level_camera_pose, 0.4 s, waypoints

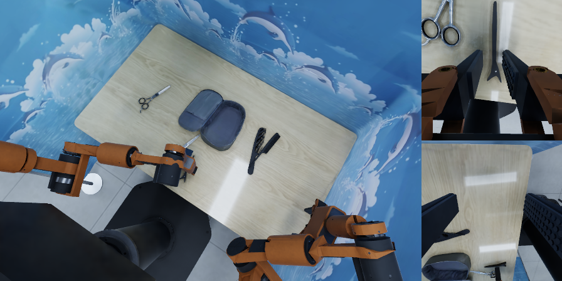R 266 788 -43, -2 100 -3, -54 -4 -84, 72. L -90 954 142, -1 100 0, 91 1 -41, 24. Camera 996, 0 97 25, 100 0 0
R567697239498600497446496416072 L477739286499600500591501459024

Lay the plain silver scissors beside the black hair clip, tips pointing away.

L477724301500600500575499433037
